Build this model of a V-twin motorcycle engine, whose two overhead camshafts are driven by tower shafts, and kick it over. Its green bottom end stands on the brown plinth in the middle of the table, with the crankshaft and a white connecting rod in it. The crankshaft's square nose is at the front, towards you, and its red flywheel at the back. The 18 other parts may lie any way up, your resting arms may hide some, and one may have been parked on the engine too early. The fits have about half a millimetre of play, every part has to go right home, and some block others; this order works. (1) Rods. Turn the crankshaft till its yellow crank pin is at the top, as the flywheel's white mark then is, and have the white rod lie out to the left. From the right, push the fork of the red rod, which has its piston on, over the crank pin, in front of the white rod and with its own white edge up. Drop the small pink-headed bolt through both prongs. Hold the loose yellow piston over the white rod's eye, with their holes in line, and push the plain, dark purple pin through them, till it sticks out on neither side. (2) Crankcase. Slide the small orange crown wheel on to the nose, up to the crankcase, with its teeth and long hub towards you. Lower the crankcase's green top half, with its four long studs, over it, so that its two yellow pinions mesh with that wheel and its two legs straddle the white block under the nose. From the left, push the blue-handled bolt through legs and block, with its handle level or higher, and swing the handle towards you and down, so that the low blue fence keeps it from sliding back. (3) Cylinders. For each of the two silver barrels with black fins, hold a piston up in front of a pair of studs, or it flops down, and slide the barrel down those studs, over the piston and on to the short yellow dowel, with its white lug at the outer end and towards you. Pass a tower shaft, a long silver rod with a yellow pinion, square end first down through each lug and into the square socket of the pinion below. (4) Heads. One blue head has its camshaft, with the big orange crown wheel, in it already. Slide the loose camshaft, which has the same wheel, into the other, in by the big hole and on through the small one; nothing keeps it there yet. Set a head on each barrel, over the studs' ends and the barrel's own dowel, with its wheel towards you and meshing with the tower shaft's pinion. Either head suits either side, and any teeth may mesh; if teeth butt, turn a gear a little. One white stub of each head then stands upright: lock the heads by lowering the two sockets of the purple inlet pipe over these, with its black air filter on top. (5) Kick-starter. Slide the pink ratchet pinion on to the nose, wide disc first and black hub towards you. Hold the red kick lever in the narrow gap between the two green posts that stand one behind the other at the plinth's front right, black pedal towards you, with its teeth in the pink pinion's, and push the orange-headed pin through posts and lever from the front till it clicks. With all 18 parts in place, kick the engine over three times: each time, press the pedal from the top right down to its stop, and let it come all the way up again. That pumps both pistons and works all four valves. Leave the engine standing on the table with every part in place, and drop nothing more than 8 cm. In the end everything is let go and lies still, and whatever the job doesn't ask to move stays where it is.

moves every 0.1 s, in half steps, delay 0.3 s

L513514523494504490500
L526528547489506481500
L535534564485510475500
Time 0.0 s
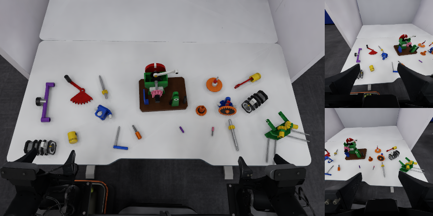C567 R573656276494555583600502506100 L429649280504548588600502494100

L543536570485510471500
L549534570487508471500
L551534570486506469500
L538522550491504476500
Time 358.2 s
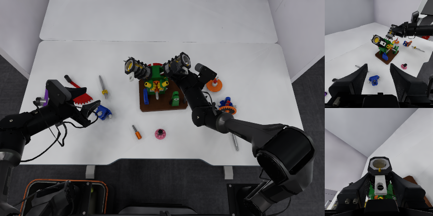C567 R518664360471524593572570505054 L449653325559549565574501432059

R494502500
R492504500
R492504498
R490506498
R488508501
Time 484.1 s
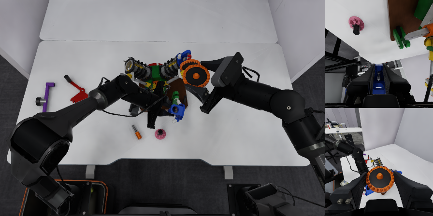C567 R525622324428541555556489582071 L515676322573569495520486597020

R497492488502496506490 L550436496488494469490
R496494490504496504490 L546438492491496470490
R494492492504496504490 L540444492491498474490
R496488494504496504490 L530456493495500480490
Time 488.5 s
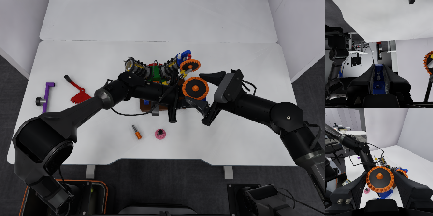C567 R525630320423537553553490584071 L531656322592540495508494600020

R506522504
R508522506500504498490
R508522506
R508524506
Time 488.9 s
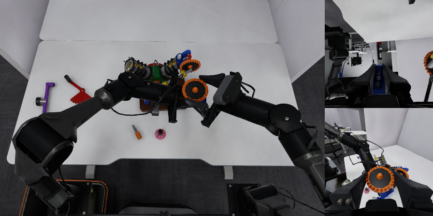C567 R525632320423537553553490584071 L531656322592540495508494600020

R508526506
R508528504
R508530504496504496490
R506522506
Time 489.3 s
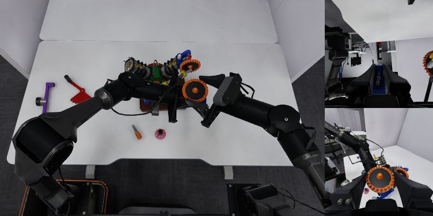C567 R525633320423535554554489584071 L531656322592540496507494600020

R506516506
R506516506
R506516506
R506516506
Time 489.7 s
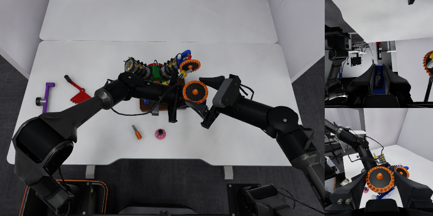C567 R526635320424537554554489584071 L531656322592540496507494600020

R504514506
R504512504
R502508502
R502506500
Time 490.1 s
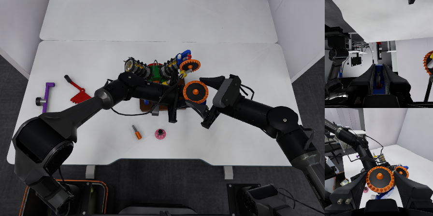C567 R526636320424537554554489583071 L531656322592540496507494600020

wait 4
R500502500500498500490
R502500500500498502490
hold
R500492498502496504490
R500494498
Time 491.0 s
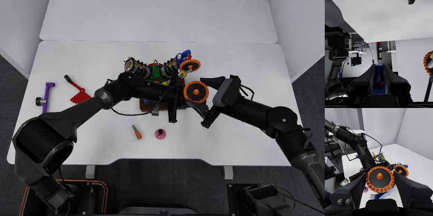C567 R527637321425538555555490583071 L531656322592540495507494600020

R498498498
R498498498
R498500498
R498502500
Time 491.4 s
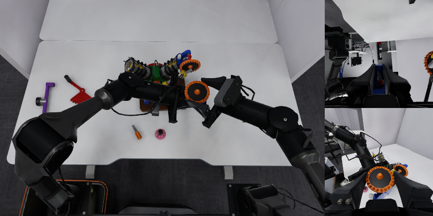C567 R527637321424536554555490583071 L531656321592540495508494600020

R498502500
R498502498
R498500498
R498500500
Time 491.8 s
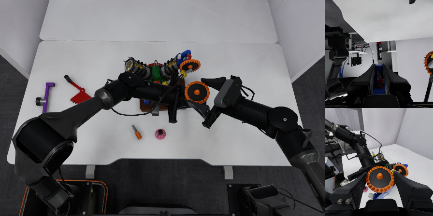C567 R527638321424536554555490583071 L531656321592540495508494600020

R498502500
R500504500
R500506500
R500508500
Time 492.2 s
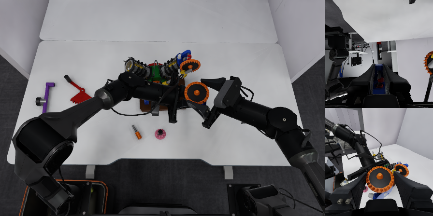C567 R527639321424536554555490583071 L531656321592540495508494600020

R500510502
R500510502
R500512502
R502514502
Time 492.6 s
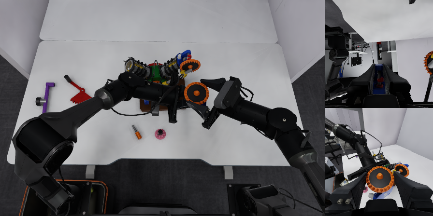C567 R527639321424535554554490583071 L531656322592540495508494600020

R502516502
R502516504
R502518504
R502520502 L500496498
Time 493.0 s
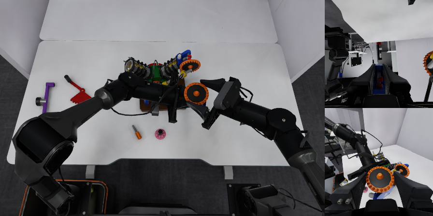C567 R527640321423535554554490583071 L531657322591540495507494600020

R502520502 L500496498
R502520502 L500496496
R502520502 L500494496
R502518502 L500494498
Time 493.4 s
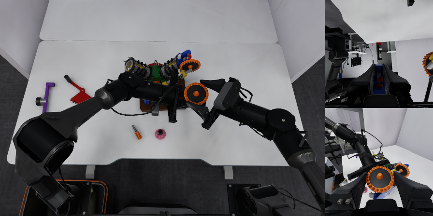C567 R527640321423534554554489583071 L531657322591541496507494600020

R502516502 L502494498
R504516502 L502494498
R504516502 L500494498
R504514502 L500496498
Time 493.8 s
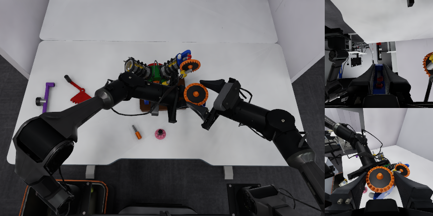C567 R527640321423534554554489583071 L531657322591541496507494600020

R504512502 L500496498
R502510502 L500496498
R502508502 L500494500
R502508500 L500494500
R502508500 L500496500
R500508500 L500496500
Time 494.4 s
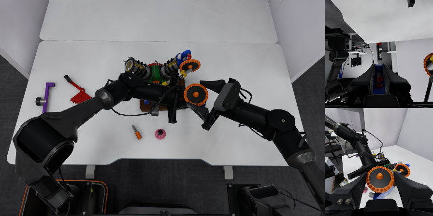C567 R527641321423534554554489584071 L531658322591541495507494600020

R500508500 L502496500
R500508500 L502496500
R498510500 L500496500
R498510500 L500496500
R498510500
R498510500
R498510500
R498510500
R498510500
R498510500
R498510500
R498510500
R498510500
R498510500
R498508500
R496508500498502496490
R496508500498502494490
R496508500498502492490
R498508500498500492490
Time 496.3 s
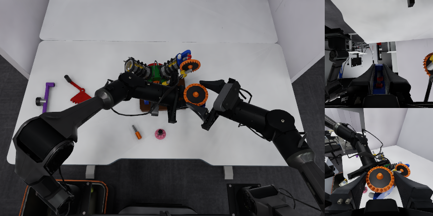C567 R527641321423534554554489583071 L531658322591541495508494600020

R498504500498500494490 L502508500
R498506500 L502508500
R498506500 L502506500
R498508500 L502506500
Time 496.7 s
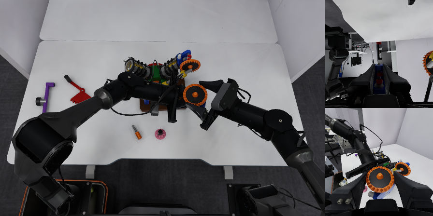C567 R527642321424536555555489583071 L531656322592540495507495600020

R498510500 L502506500
R498510500 L502506500
R500512498 L500506500
R500512498 L500504500
R498510498
R498510498
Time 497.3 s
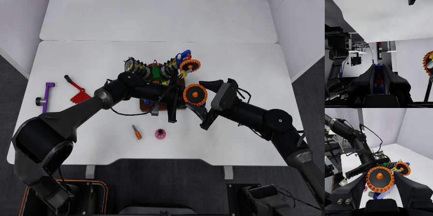C567 R527642321425537555555489583071 L531656322592540495507495600020

R498510498
R498510498
R498510498
R498510498
R498510498
R498504498
R500500500500500500490
R500500500500500500523
R500500500500500500523
R500500500500500500519
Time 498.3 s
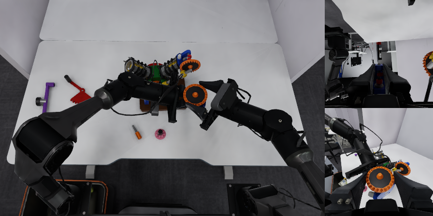C567 R527642321425536555555489583071 L531657322592540496507495600020

R496490500 L498506504
R494488500 L498508504494496500490
R494486500 L498506504494496500490
R496486500 L498506502
